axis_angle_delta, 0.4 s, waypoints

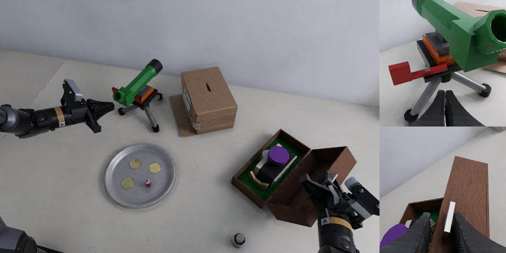R 336 -316 137, 94 -10 -32, -25 -85 -46, 21. L 436 299 111, 73 -60 -33, -63 -77 0, 0. Camera 1 -67 688, 58 15 -80, 25 -97 0

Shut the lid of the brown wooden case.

right position: 2.1 2.9 2.3; rotation: -0.83 0.03 0.56 20.2; gripper: 2.3
left position: 0.0 0.0 0.0
